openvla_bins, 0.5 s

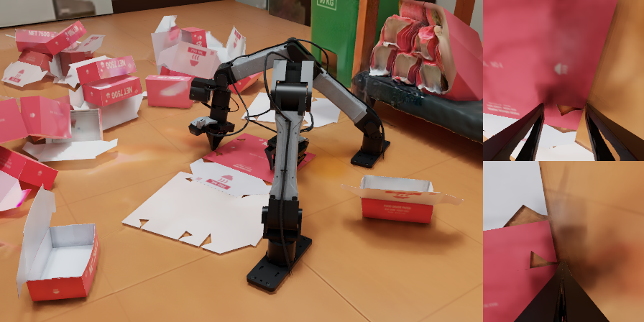R -91 -48 1590, -16 93 33, -72 -34 60, 0. L 121 25 1445, -14 86 49, 84 37 -40, 60. Camera 736, -1 -88 -48

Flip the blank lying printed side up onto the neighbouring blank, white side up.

128 128 128 128 128 129 0 125 121 127 128 128 128 157
